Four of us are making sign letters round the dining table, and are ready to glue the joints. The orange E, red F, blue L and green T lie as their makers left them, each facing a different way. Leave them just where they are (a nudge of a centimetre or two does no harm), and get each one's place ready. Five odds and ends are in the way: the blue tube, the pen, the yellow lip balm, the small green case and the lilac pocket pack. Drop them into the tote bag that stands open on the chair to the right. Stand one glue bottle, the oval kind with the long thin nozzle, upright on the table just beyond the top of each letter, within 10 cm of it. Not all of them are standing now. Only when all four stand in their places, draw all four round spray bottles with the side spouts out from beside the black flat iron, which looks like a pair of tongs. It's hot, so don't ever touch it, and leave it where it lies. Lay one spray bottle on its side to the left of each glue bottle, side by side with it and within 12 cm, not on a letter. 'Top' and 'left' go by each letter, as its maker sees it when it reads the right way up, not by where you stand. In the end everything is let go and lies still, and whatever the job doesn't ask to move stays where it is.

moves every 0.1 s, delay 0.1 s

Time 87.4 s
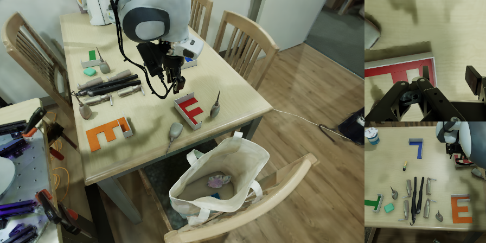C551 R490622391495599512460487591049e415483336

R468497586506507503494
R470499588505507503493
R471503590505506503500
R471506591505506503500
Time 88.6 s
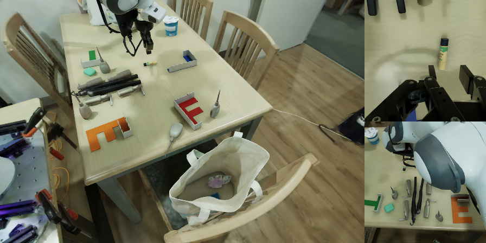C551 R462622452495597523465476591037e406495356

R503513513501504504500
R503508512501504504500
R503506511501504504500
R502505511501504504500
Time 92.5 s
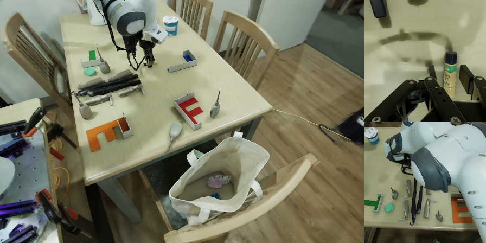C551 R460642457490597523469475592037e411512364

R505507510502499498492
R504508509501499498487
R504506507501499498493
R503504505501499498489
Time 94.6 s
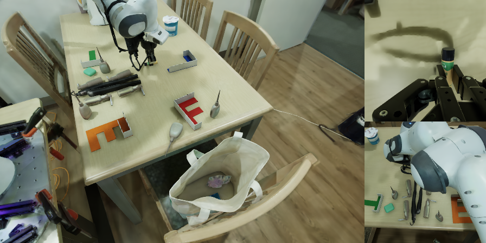C551 R462644460492597525468474591015e411515365

R498499498
R498500498
hold
hold
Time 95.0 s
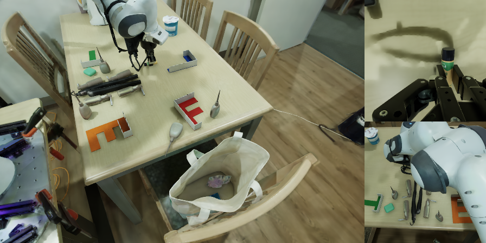C551 R461644460492597525468474591015e411515365

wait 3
R500489501
R500478501
R505466490
R510456479499501500490
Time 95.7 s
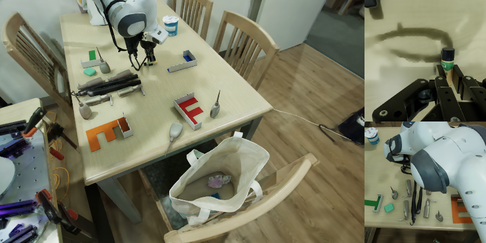C551 R461643460492597525468474591015e411513364

R521456454499502501490
R530459433499503501490
R536466416499504502490
R538471408499504502490
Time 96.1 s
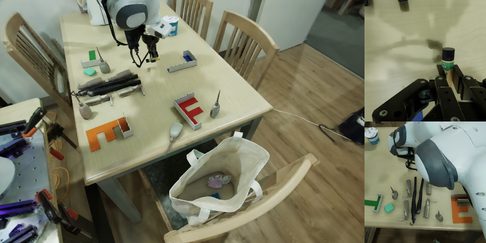C551 R469632445493597524470475592015e412501357

R537476407500504501490
R535478410501504501490
R535481414501504500490
R535482417501504500490
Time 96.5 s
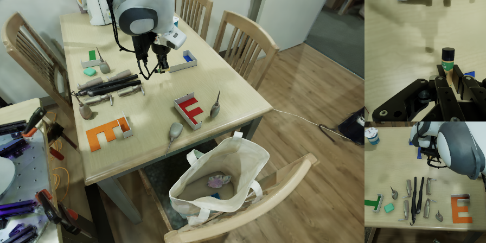C551 R480628420493597523475476594015e416492346

R537483418501503499490
R538484419501503499490
R540485419502504499490
R540486420502504499490
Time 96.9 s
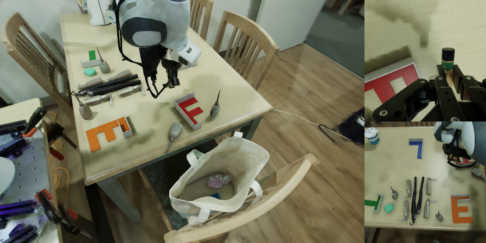C551 R493625390494597523479476595015e419485333

R541487420502504500490
R541487420501503500490
R541488421501503501490
R541489422502503502490
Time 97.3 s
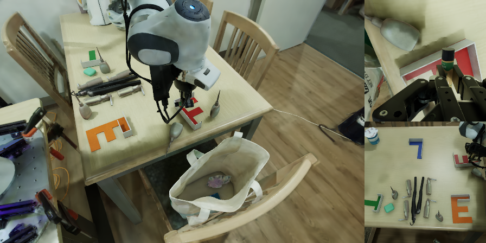C551 R503624366497597523483476596015e422483324

R542491423502503502490
R546493424502503501490
R550496424502503501490
R552500425502503501490
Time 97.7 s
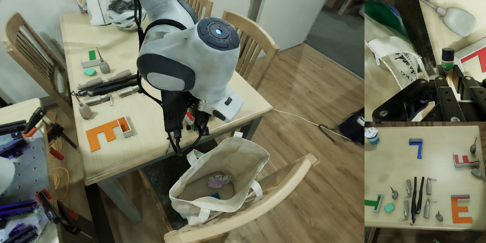C551 R514622336498597524488476596015e426483314

R552507429502503501490
R552512433502502501490
R544519450
R537523466
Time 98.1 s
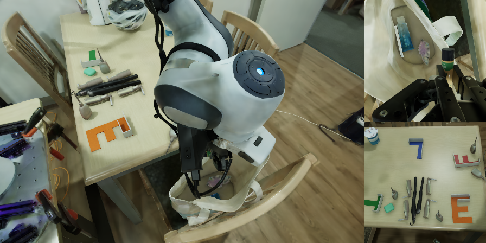C551 R523622315499597524491476597015e430486307

R528524485
R523523497
R519515504501500501531
R517508505501500501531
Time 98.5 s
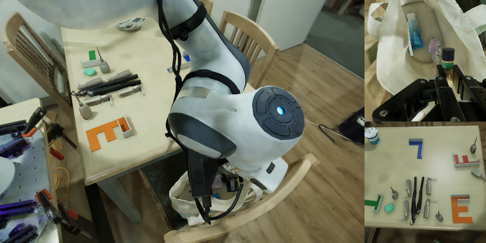C551 R527630308498597524492476597016e435492304

R517502504501500500530
R516500504502500500522
R516499504502500500513
R515500504
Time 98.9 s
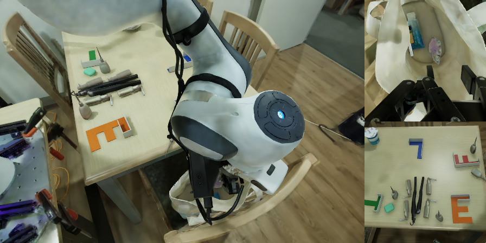C551 R527630308498597524492476597044e436494304

R514500503
R512500502
R509499501
R506498500
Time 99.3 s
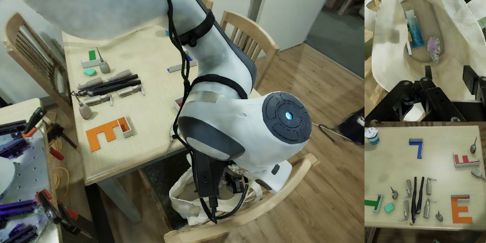C551 R530631309497597525491475596046e438495304

R502498500
R500498500
R498498500
R498499501
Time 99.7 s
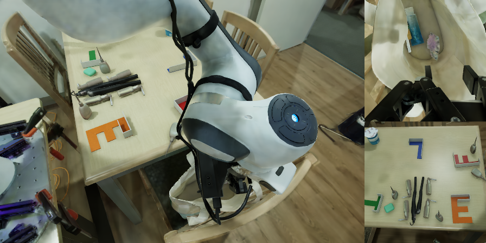C551 R531631309498597526491474596046e438496304

R498499501
R498499500
R498499500
R498499499
R498499499
R498499499
R498499499
R498499499
R498499499
R498499499
R498499499
R498499499
R498499499
R499498499
R499498499
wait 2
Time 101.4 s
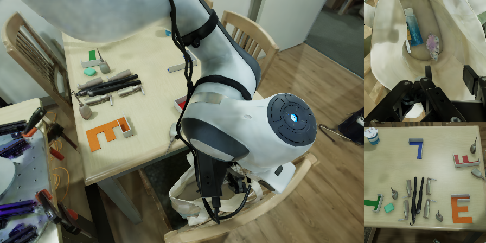C551 R531630309498596526492474596046e438496304

hold
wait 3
R501491500
R501481500
R487477512499497500500
